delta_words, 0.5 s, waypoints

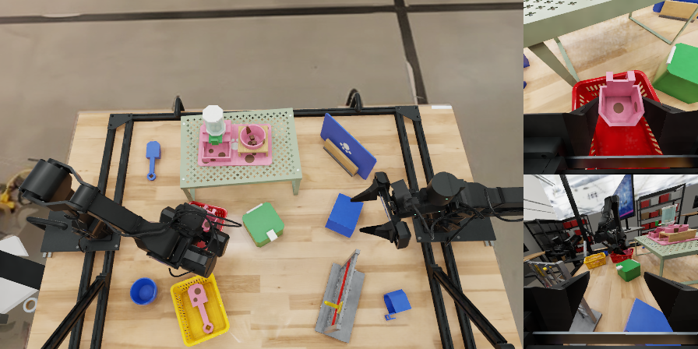R 222 847 291, -98 13 -14, -11 23 97, 80. L -166 963 313, 31 70 64, 90 0 -43, 54. Camera 1020, -1 90 43, 100 2 0

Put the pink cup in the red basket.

R right 0 tipaway 0 L down 7 away 1 tipaway 0 close 40
